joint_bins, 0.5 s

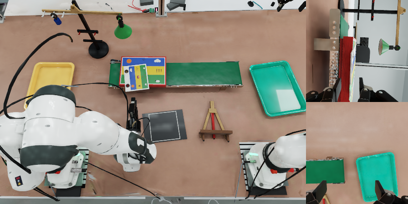R joints -5 7 3 -90 -1 94 1, 587 -542 409, -4 0 -100, -4 -100 0, 88. L joints -69 29 -17 -144 96 85 96, 285 158 122, 100 1 -4, 4 5 100, 36. Camera -39 29 1042, 32 3 -95, -1 -100 -3

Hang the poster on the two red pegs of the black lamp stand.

128 128 128 128 128 128 128 254 128 137 133 133 134 127 126 103
